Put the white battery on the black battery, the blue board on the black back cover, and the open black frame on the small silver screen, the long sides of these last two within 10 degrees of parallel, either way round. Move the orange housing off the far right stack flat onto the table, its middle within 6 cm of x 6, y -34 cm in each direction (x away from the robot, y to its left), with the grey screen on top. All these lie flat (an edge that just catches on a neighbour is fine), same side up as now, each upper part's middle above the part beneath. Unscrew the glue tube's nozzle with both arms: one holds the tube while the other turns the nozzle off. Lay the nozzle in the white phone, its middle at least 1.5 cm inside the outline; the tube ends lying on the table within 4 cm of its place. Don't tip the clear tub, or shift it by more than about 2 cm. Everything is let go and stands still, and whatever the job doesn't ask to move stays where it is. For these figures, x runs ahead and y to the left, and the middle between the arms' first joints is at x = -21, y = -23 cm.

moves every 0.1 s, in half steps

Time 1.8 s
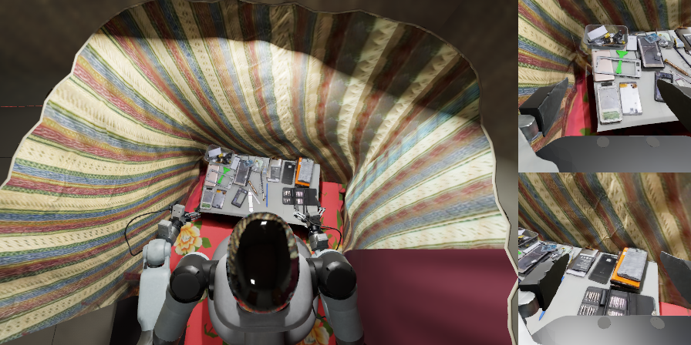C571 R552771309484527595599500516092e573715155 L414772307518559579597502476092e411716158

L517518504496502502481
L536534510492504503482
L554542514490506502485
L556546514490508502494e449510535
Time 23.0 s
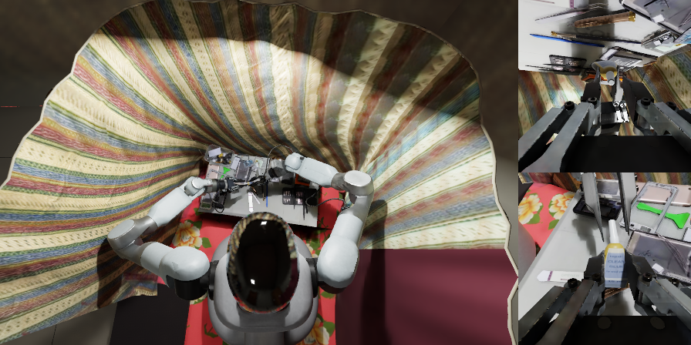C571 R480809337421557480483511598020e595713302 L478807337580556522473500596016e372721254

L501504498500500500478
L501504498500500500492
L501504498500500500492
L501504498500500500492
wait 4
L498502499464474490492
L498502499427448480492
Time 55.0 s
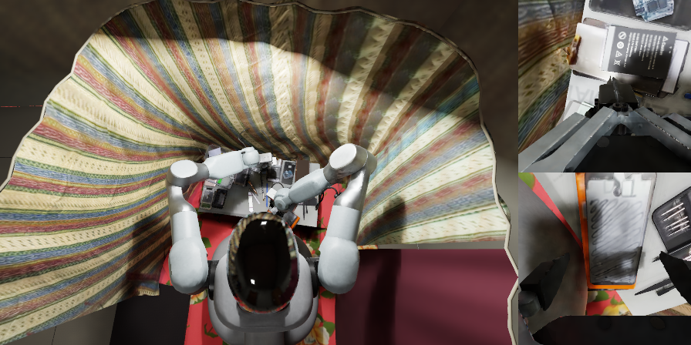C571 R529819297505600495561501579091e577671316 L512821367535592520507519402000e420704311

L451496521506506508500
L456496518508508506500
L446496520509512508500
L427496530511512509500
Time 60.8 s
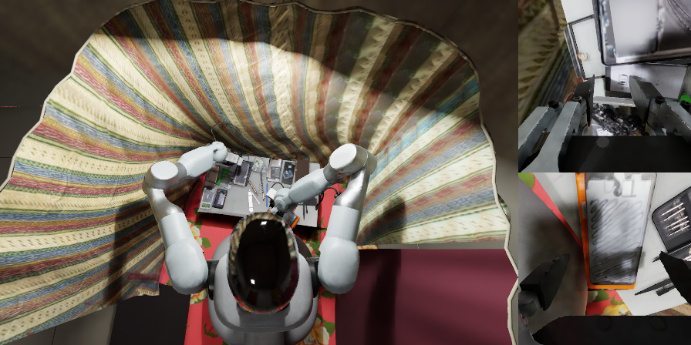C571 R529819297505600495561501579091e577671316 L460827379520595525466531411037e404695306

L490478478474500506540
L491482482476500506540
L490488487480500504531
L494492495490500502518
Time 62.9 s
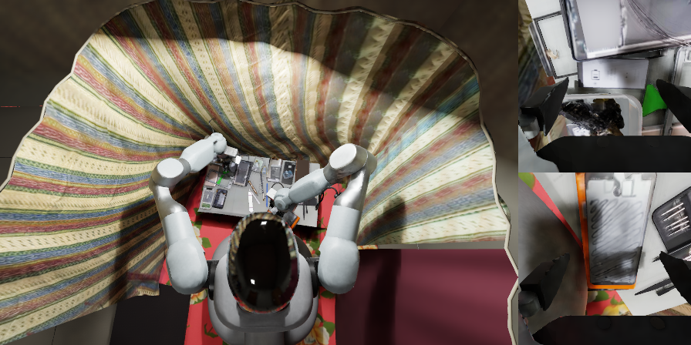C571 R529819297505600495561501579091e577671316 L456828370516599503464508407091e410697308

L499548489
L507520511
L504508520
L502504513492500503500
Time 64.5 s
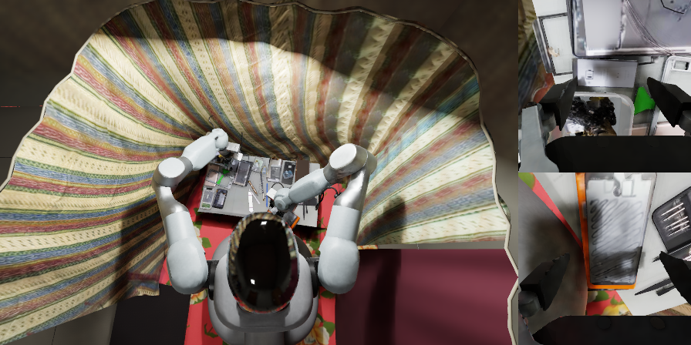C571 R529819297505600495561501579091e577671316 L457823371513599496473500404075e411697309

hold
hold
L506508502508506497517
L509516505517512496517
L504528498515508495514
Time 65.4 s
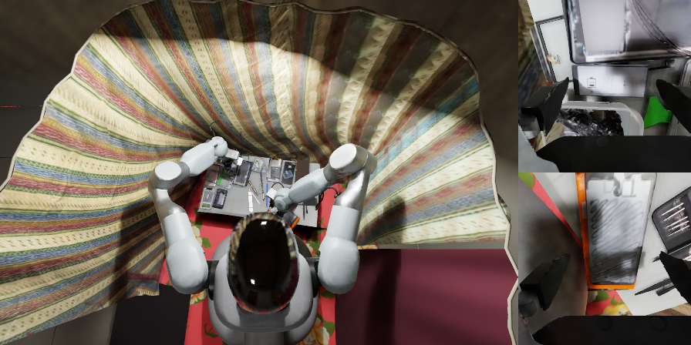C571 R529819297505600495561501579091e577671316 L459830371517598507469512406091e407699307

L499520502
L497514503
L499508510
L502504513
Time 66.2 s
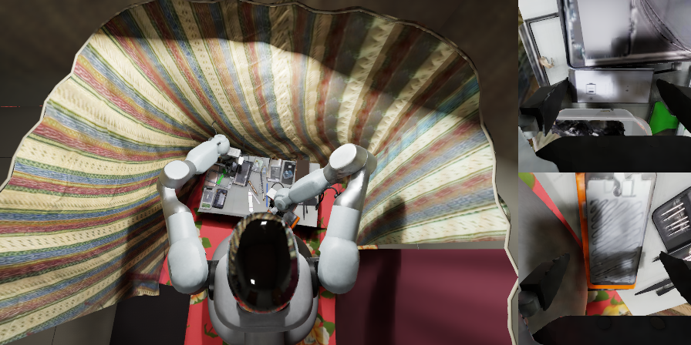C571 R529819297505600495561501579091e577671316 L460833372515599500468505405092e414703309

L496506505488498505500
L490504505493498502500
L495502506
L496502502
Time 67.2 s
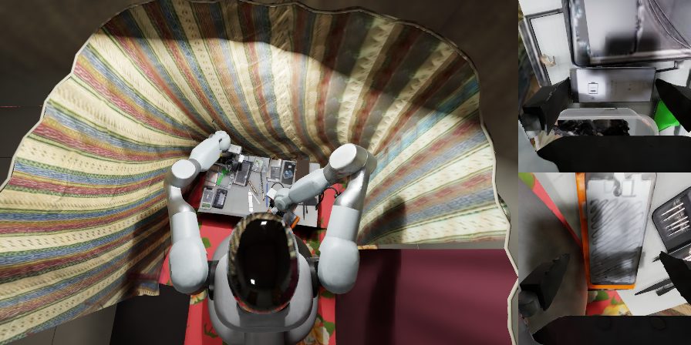C571 R529819297505600495561501579091e577671316 L459833373514599496469501405088e419705310

L500502497500500500485
L498504493500500500489
L498504493499500502489
L498504493499500502489
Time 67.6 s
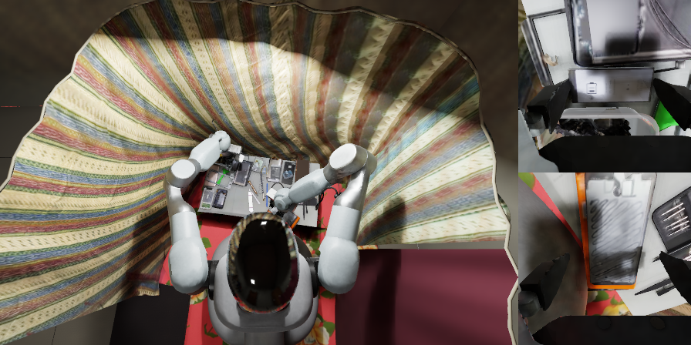C571 R529819297505600495561501579091e577671316 L459833373514599497469501405086e418705310

L498498493
L498490493
L498484496
L500480503
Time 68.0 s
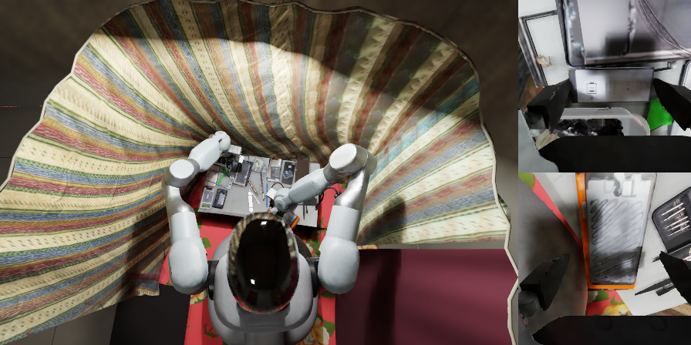C571 R529819297505600495561501579091e577671316 L459832371513599495469500405086e417704310

L502478507
L502478507
L507480504
L515480505
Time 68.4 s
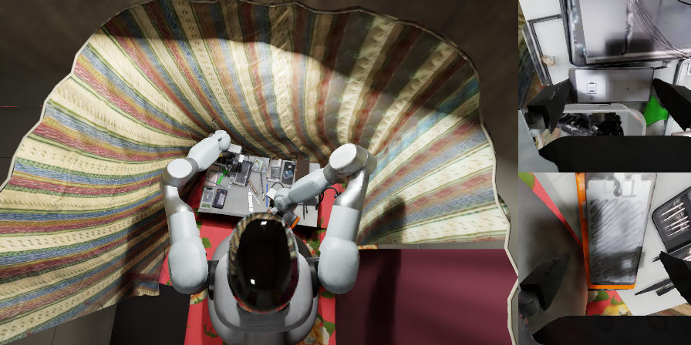C571 R529819297505600495561501579091e577671316 L459829371513599495469500405086e416701310

L519466503
L519452503
L513462506
L508482506e491498498
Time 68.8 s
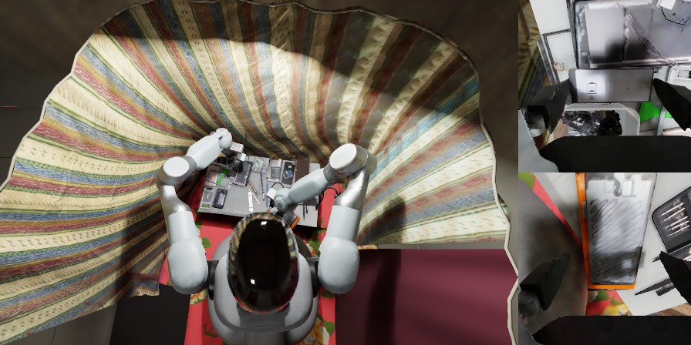C571 R529819297505600495561501579091e577671316 L462824371513599496469500405086e414698310

L503494503e495506496
L502496504
L502496504
L502496504
L502496504
L502496504
L500496506
L499498504
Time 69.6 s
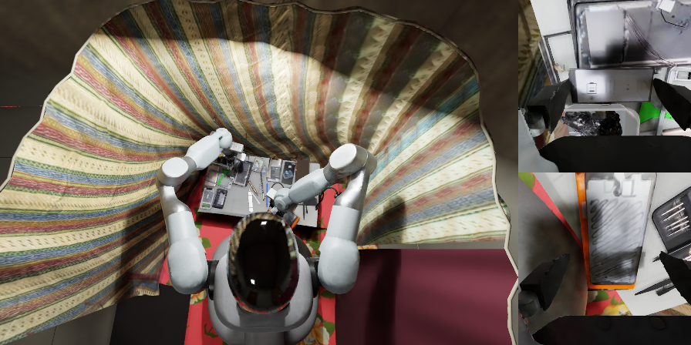C571 R529819297505600495561501579091e577671316 L462823371513599496469500405086e414699310

hold
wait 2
L527500496500498500490
L553500490498494499490
L578500482498494496490
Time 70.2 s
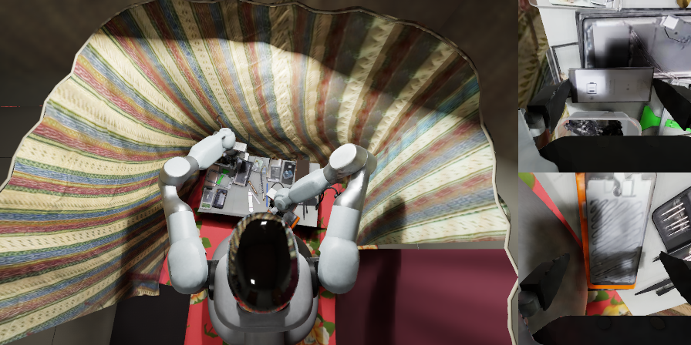C571 R529819297505600495561501579091e577671316 L468823371513599497472501404086e416699311

L578502480500494497490
L572506477500494497490
L576504478498494496490e520524501
L576506478497492497490e523530501
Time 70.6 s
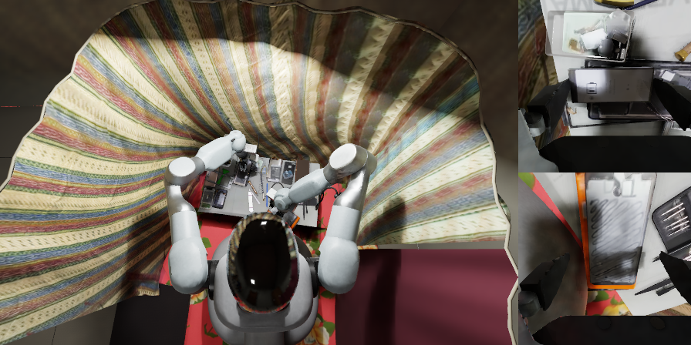C571 R529819297505600495561501579091e577671316 L482823369515599498477501403086e420701312

L579504478497492497490
L550504482
L547504485500496497490
L558506484498492499490
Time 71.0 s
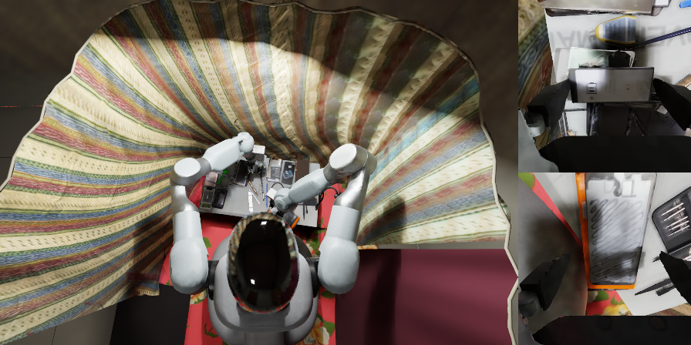C571 R529819297505600495561501579091e577671316 L493823366516599498482501402086e425704312

L582504475497494497490
L554504483
L543504489498494499490
L554506489498490499490
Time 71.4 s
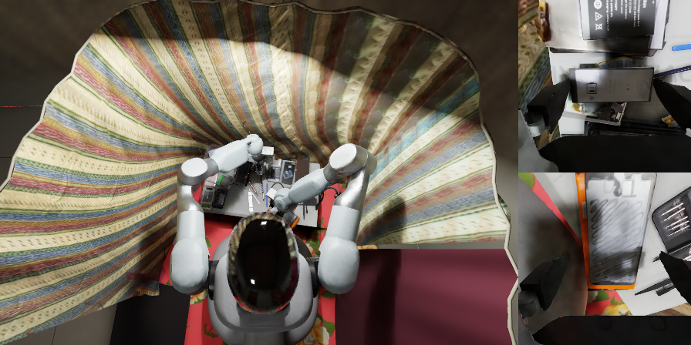C571 R529819297505600495561501579091e577671316 L502823365517599498486501401086e430706313

L575504480500492497490e534526497
L547504485e521520497
L533510489498496499490
L533512489
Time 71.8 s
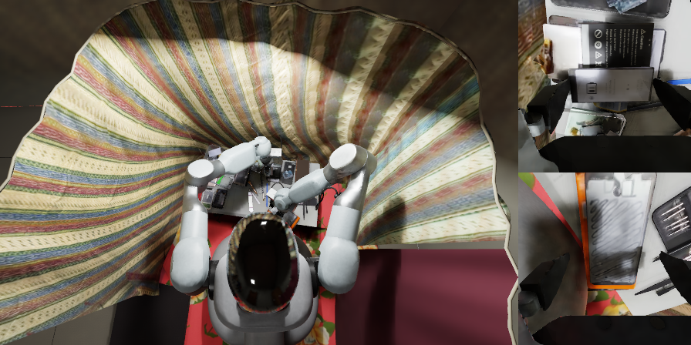C571 R529819297505600495561501579091e577671316 L514823362518598499490501401086e436709313

L537514487498496499490
L529512491
L516510493
L511512493
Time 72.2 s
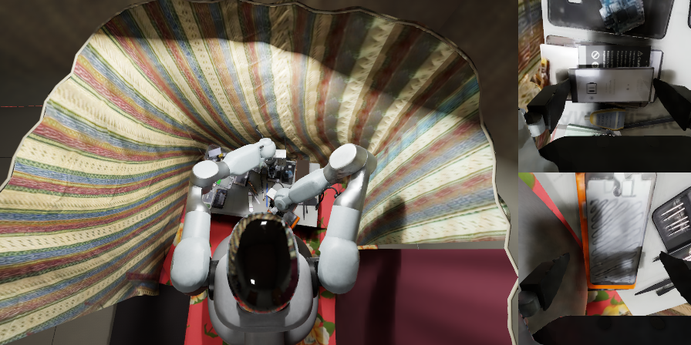C571 R529819297505600495561501579091e577671316 L519825361518598499491501400086e440711312

L507516495
L505518494
L505518494498498499490
L505516494
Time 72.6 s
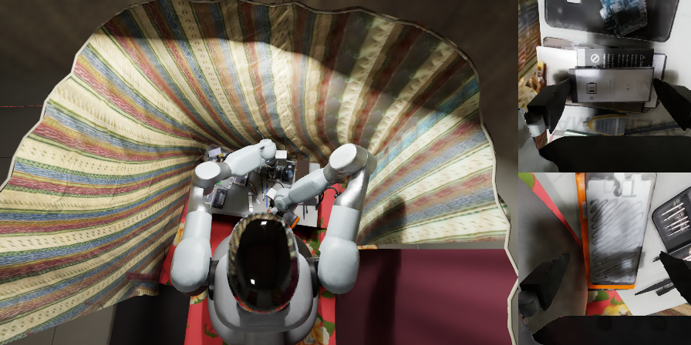C571 R529819297505600495561501579091e577671316 L520828361518598499492501400086e442713312

L505516494
L507512495
L504508495498500499514
L501504496500500500507
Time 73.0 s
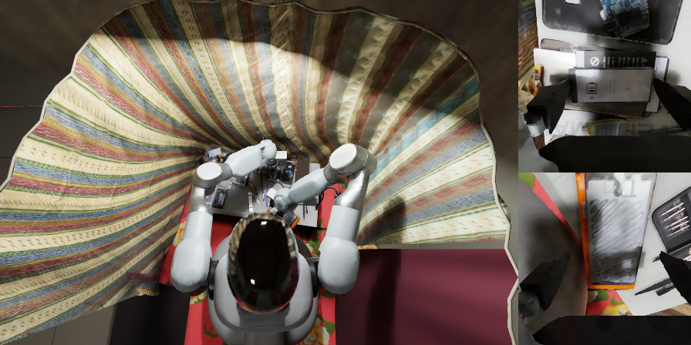C571 R529819297505600495561501579091e577671316 L521829361519598499492501400088e443714312

L500504494500500500506
L501504493
L500504494
L501504496
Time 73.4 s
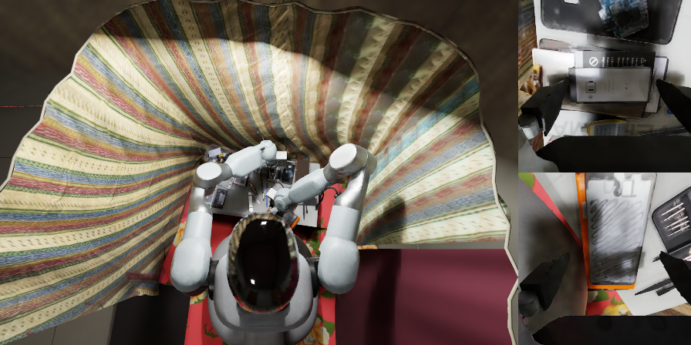C571 R529819297505600495561501579091e577671316 L521829361519598499492501400091e442714312

L500502497
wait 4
L500486500
L498470499
L494446498
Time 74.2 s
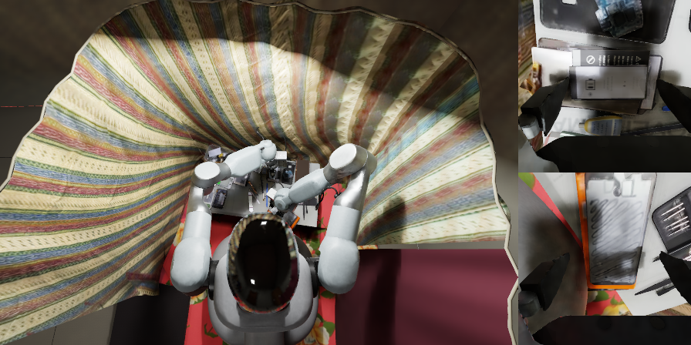C571 R529819297505600495561501579091e577671316 L520826360519598499492500400091e440712312

L491434495
L483422489
L477414481
L488444487
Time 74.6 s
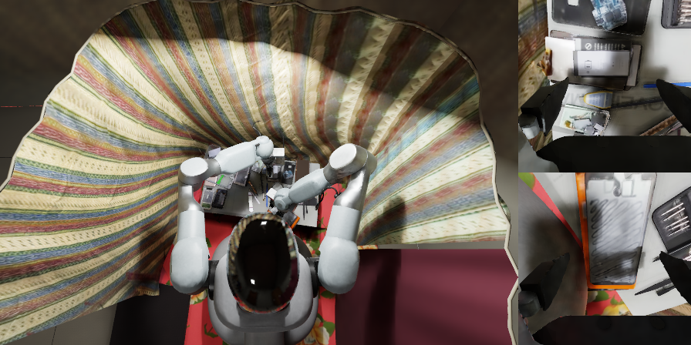C571 R529819297505600495561501579091e577671316 L516813358519598499493500400091e431705313

L501478493
L504498495
hold
hold
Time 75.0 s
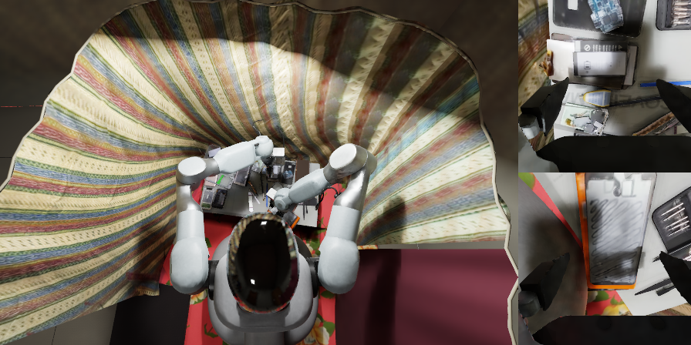C571 R529819297505600495561501579091e577671316 L516811357519598499492501400091e430703313

hold
hold
hold
hold
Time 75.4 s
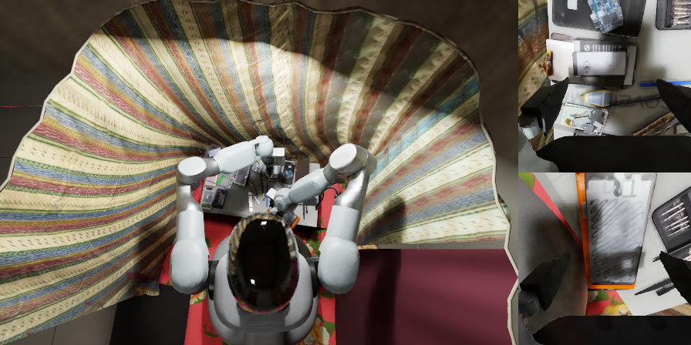C571 R529819297505600495561501579091e577671316 L516811357519598499492501400091e430703314

hold
hold
hold
hold
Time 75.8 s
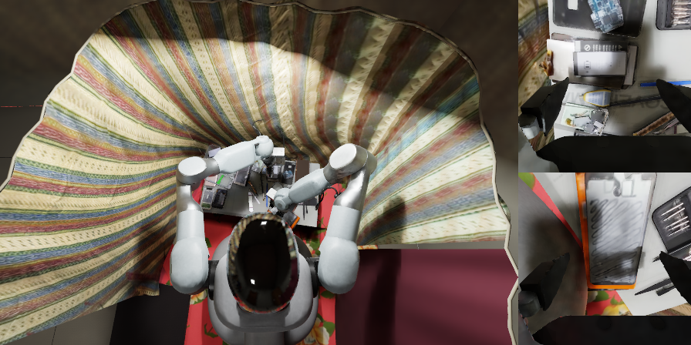C571 R529819297505600495561501579091e577671316 L516811357519598499492501400091e430703314

hold
hold
hold
hold
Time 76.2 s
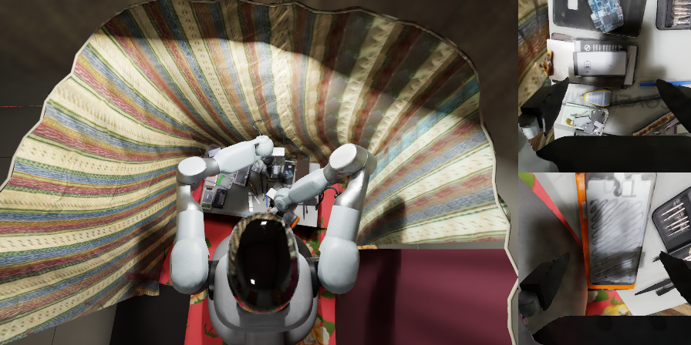C571 R529819297505600495561501579091e577671316 L516811357519598499492501400091e430703314

done
